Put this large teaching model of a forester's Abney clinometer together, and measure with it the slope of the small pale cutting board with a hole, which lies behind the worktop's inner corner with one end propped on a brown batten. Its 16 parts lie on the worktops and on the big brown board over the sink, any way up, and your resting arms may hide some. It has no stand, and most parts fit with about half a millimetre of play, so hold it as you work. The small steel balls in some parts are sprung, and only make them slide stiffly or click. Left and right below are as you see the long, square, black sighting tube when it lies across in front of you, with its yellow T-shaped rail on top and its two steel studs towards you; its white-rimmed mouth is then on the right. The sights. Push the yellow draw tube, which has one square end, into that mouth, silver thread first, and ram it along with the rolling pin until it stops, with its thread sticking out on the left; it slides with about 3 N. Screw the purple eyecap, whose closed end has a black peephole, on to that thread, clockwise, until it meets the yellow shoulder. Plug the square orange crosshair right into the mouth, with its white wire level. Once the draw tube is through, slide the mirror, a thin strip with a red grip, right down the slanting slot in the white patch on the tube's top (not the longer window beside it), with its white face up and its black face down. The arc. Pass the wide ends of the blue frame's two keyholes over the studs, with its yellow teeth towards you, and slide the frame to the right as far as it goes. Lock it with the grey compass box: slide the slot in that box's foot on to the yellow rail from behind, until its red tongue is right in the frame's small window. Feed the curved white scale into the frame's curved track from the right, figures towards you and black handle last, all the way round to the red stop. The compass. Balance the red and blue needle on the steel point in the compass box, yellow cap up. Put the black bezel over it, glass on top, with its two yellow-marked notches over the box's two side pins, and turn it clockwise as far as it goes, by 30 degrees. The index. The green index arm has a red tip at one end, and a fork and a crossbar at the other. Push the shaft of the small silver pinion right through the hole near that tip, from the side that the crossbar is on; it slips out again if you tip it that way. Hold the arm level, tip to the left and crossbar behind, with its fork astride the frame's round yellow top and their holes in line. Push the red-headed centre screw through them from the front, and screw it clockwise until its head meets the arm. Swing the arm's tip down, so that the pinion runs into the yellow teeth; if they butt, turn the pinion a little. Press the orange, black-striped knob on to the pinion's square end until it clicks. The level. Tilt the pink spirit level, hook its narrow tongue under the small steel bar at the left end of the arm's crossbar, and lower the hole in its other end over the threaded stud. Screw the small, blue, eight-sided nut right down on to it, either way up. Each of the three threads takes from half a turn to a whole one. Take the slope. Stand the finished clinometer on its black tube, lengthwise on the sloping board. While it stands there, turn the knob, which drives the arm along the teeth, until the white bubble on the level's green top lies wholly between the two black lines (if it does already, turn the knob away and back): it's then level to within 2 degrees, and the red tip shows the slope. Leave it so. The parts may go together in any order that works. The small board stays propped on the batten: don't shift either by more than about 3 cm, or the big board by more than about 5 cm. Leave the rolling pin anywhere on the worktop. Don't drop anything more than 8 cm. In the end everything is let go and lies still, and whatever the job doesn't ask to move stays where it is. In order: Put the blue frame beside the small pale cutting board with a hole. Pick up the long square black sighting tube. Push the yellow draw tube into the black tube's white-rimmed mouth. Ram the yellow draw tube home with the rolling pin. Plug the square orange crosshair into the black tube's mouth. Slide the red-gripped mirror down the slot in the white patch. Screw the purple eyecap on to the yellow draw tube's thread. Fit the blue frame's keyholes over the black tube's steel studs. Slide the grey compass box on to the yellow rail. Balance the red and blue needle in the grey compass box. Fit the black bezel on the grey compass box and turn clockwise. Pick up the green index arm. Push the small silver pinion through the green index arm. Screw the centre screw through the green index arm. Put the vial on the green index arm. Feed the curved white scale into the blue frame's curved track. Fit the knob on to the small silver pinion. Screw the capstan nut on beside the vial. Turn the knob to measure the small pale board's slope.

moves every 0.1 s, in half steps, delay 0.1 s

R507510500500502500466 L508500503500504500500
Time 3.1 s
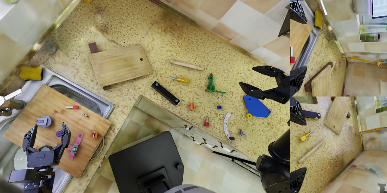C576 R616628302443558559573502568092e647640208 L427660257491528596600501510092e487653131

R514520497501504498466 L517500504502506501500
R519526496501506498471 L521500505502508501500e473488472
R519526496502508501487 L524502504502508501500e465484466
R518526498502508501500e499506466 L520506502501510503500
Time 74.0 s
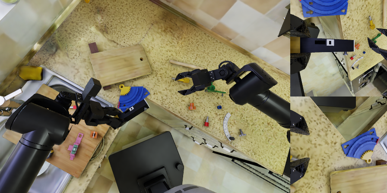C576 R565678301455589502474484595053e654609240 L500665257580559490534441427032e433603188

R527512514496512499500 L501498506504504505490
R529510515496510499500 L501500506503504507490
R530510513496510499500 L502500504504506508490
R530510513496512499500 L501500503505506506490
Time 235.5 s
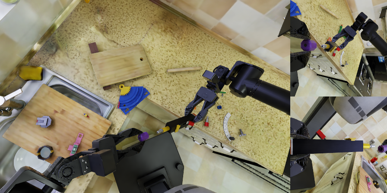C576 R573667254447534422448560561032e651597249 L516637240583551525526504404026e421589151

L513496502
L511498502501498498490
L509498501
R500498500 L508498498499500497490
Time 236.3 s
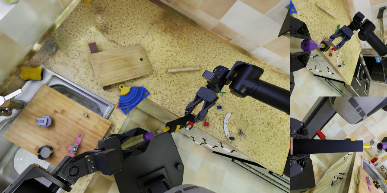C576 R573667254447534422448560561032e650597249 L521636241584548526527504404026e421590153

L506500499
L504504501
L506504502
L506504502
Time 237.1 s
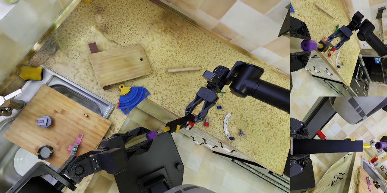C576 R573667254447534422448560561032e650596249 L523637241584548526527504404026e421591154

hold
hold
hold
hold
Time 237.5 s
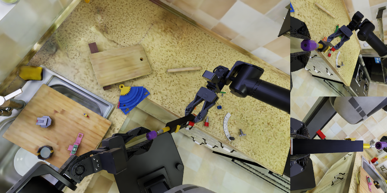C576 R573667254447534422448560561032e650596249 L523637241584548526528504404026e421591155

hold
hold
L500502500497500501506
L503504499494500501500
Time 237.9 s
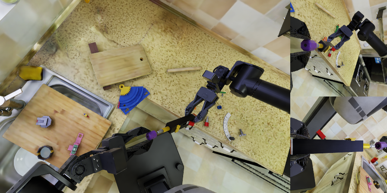C576 R573667254447534422448560561032e650596249 L523637241584548526528503404026e421591155

L508504503
L511506505
L511506505
L512508504
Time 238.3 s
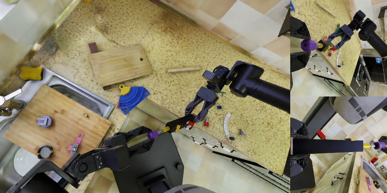C576 R573667254447534422448560561032e650596249 L525638242584549525527502404026e421592157

L508508503
L506508502
L506506502
L504504501
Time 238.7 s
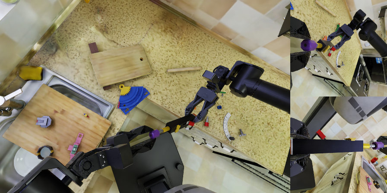C576 R573667254447534422448560561032e650596249 L527639242584549525527502404026e421592159

hold
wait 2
L503504502
L509506504499500502500
L508506503
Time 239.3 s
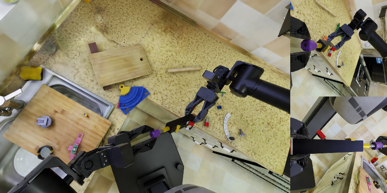C576 R573667254447534422448560561032e650596249 L527640243584549525528502404026e421593160

L506502502
L505502503
L503502502
hold
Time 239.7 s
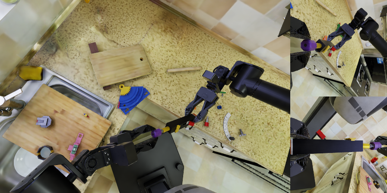C576 R573667254447534422448560561032e650596249 L529641243583549524527501404026e422593161

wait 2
L503502502
L509506504
L509506501
L506504502
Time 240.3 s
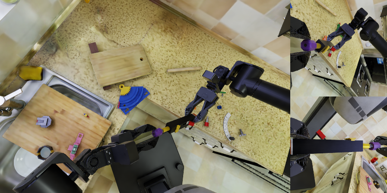C576 R573667254447534422448560561032e650596249 L530641243583549525527501404026e422594162

L506504502
L504502501
hold
hold
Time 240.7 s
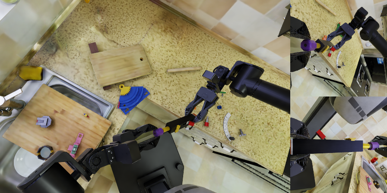C576 R573667254447534422448560561032e650596249 L531642244583549524527501404026e422594163

hold
L500500500500500500514
L500500500500500500507
L500498500499498497505
L502496501501498496500
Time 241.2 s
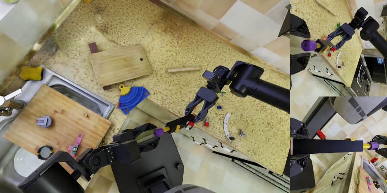C576 R573667254447534422448560561032e650596249 L531642244584549525528501404033e422594163

L502498501502498497495
L502500501501500498495
L501500498500500500492
L500500500500500500492
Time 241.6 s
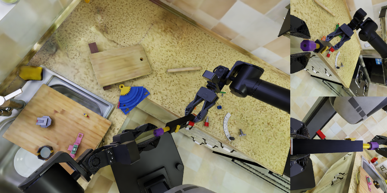C576 R573667254447534422448560561032e650596249 L531642244584548526528501404029e422595163

L500500500500500500492
L500498500500500500492
L500498500500500500495
L500500500500500500495
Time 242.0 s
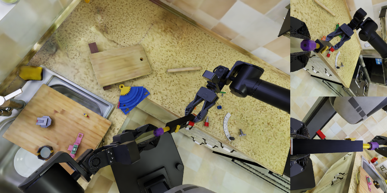C576 R573667254447534422448560561032e650596249 L531642244584548526528501404026e422595163

L500500500500500500506
hold
hold
hold
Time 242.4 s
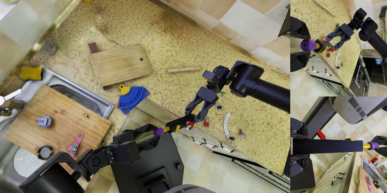C576 R573667254447534422448560561032e650596249 L531642244584548526528501404026e422595162

hold
L502500501
L502500501515508503500
L502500501529516508500
L501502498535520509500
L501502498535520509500
L501502498532518510500
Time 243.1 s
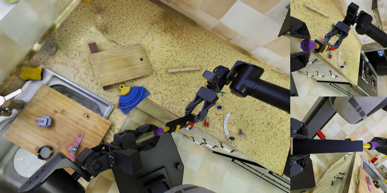C576 R573667254447534422448560561032e650596249 L531641244584548525516523404026e422595162

L500502500534518511500
L500502500535520509500
L500502500535520509500
L500502500534520511500
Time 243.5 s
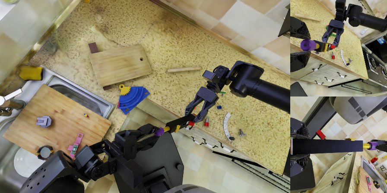C576 R573667254447534422448560561032e650596249 L531642244584548526500547412026e422596161

L500502500534520511500
L500502500533520508500e503514499
L500502500533518508500e503516499
L501500503535518509500
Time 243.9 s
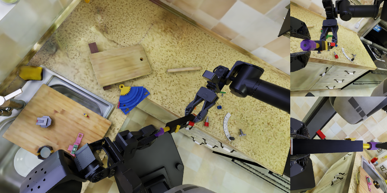C576 R573667254447534422448560561032e650596249 L531642244584548525484567427026e423598162

L501500503535520509500
L501500503534520511500
L501500503535520512500
L501498503536520511500
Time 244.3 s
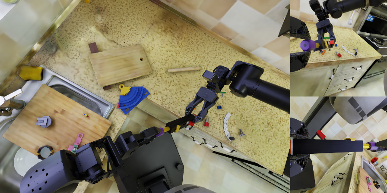C576 R573667254447534422448560561032e650596249 L532642244584548525469581450026e423599163

L499498502536520511500
L501498503538520512500
L501498503538522512500
L501498503539522510500
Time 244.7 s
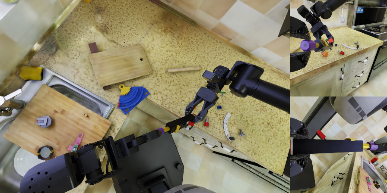C576 R573667254447534422448560561032e650596249 L532642244584548526456587478026e423599165

L499498504539522510500
L501498503541524511500
L501498503544524513500e504510505
L501498503546524515500e503512502
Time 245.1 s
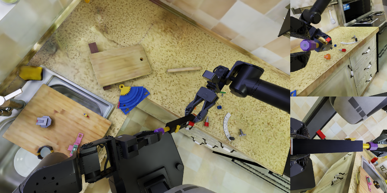C576 R573667254447534422448560561032e650596249 L532642244584548525448583517026e424599167

L501496503547526513500
L502496501549528514500
L502498501547526516500
L502498501546526515500
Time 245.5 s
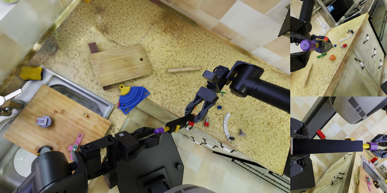C576 R573667254447534422448560561032e650596249 L532642244584548525446568550026e424600167

L502496501545526512500
L502496501543524512500
L501498498541522511500
L501498498541522511500
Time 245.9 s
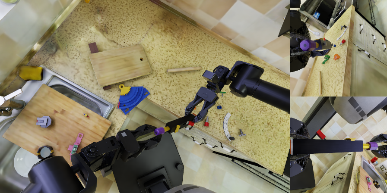C576 R573667254447534422448560561032e650596249 L532642244584548525454539580026e424600166

L500498500538520512500
L500498500536520511500
L501498498535520509500
L501500498535520509500
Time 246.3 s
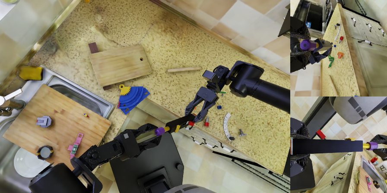C576 R573667254447534422448560561032e650596249 L532642244584548525464515592026e424600164

L500500500535520509500e501512488
L500500500535520509500e502514489
L500500500535518509500
L500500500535518509500
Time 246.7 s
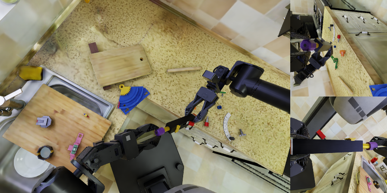C576 R573667254447534422448560561032e650596249 L532642244584548525478488597026e424601162

L500500500534518511500
L500500500532518510500
L500500500535520509500
L499502502535520509500
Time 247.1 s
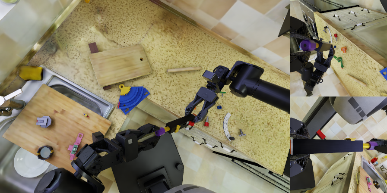C576 R573667254447534422448560561032e650596249 L532642244584548525493463593026e424602161

L499502502535518509500
L499502502532518510500
L499500502532518510500
L499500502520512506500
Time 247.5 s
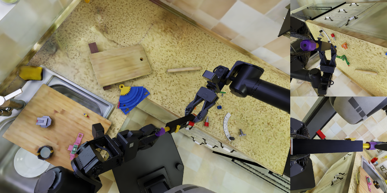C576 R573667254447534422448560561032e650596249 L532642244584548525511439578026e424603161

L499500502506504502500
hold
hold
hold
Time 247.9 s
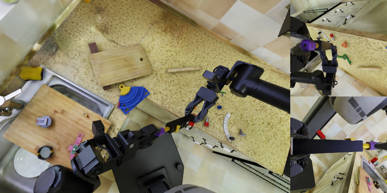C576 R573667254447534422448560561032e650596249 L532642244584548525513437577026e424603161

L502500501500500500515
L502500501500500500515
L500500500500500500513
L499502502500498500505
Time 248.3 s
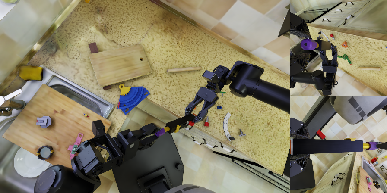C576 R573667254447534422448560561032e650596249 L533642244584548525513437577037e424603161

hold
hold
hold
hold
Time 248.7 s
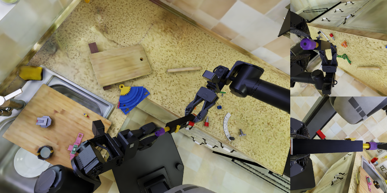C576 R573667254447534422448560561032e650596249 L532642244584548526512437577040e424603161

L498500499
hold
L498498499482490495500
L500498500464480489500
L501498498459478489500
L500496500460478487500
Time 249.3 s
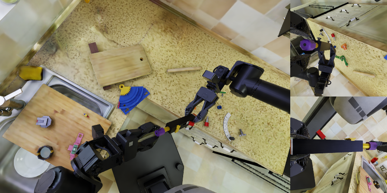C576 R573667254447534422448560561032e650596249 L532643244584548525502451587040e424603161

L499496502460476487500
L499498502459476489500
L500496500460476487500
L501494503460476487500
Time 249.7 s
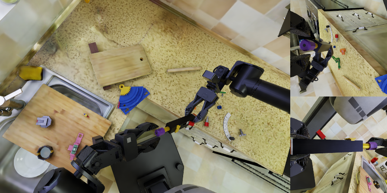C576 R573667254447534422448560561032e650596249 L532643244584548525482481596040e424602161

L501494503459476489500
L502494504460478487500
L499494504460476487500
L498496506457474488500
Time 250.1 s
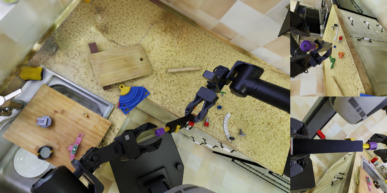C576 R573667254447534422448560561032e650596249 L532643243584548525465513593040e424602163

L499494504457476488500
L500496507456476487500
L498496506454472485500
L498496506454472485500
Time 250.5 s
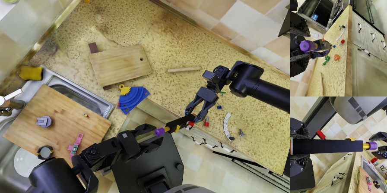C576 R573667254447534422448560561032e650596249 L532642243584548525450550571040e425602166

L498498506450470485500e505516506
L498500506445468484500e507518505
L499500504446468482500
L499500504446470482500
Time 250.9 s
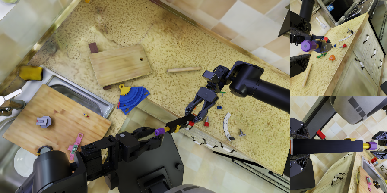C576 R573667254447534422448560561032e650596249 L532642244584548525446574540040e425604167

L498504503448470484500
L497504505450470485500
L497506501451472486500
L498506499451474486500
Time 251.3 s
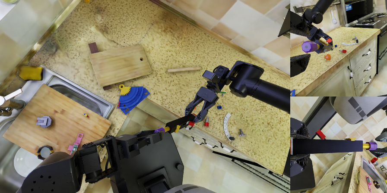C576 R573667254447534422448560561032e650596249 L532642244584547526451587499040e425605165

L499504497453474487500
L500504500453474487500
L499502497456474487500
L499504497456474487500
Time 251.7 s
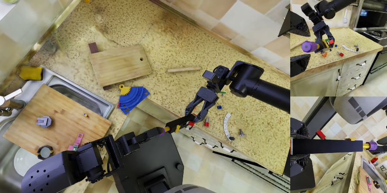C576 R573667254447534422448560561032e650596249 L532642244584548526464585461040e425605163

L499502497457476488500e501510484
L501502498457476488500e502510487
L502498501459476486500
L501500498457476488500
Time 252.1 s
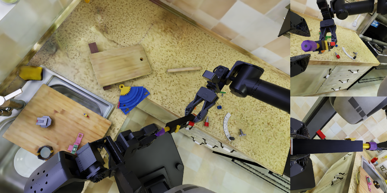C576 R573667254447534422448560561032e650596249 L532642244584548526482570431040e425606160

L498500499459476489500
L498498499460478487500
L499498502460476487500
L499498502459476489500
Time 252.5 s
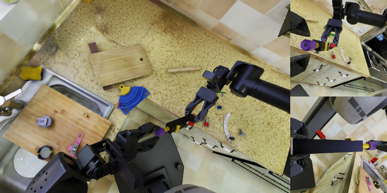C576 R573667254447534422448560561032e650596249 L532643244584547525501546411040e424605159

L500496500459476489500
L499494504460476487500
L502494504478486492500
L499496504e503510502
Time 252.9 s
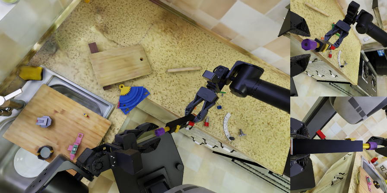C576 R573667254447534422448560561032e650596249 L532643244584548526520517403040e424605160

L501496503e503510499
hold
hold
L502500501482490495500
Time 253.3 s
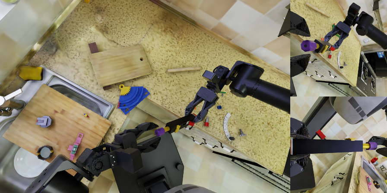C576 R573667254447534422448560561032e650596249 L532642244584547526520517404040e425606160

L500500500464480489500
L499496504477488494495
L498496506496496499495
L499498504502500501492
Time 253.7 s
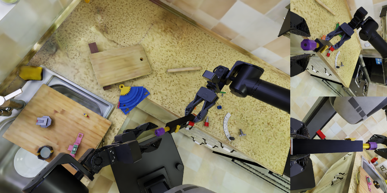C576 R573667254447534422448560561032e650596249 L532642244584548525528501404037e425606161

L499498502502500501492
L499498502500500500492
L499498502500500500492
L499500502500500500492
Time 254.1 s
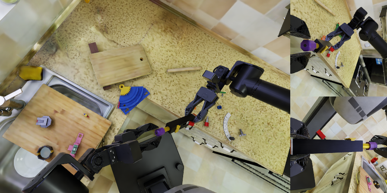C576 R573667254447534422448560561032e650596249 L532642244584548525528501404028e425606161

L500500500500500500492
L499500502500500500492
L499500502500500500495
L499500502500500500495
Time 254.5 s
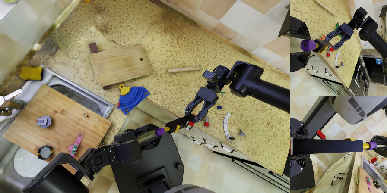C576 R573667254447534422448560561032e650596249 L532642244584548525528501404026e425606161

L500500500515508503506
L500500500529516508500
L499502497532518510500
L499502497534518511500
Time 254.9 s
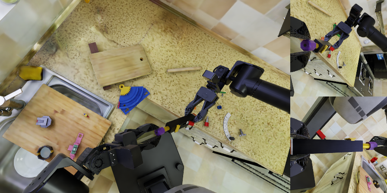C576 R573667254447534422448560561032e650596249 L532642244584548525521515403026e425606160

L499502497535518509500
L499502497532518510500
L498502499532520510506
L497502501534520511500
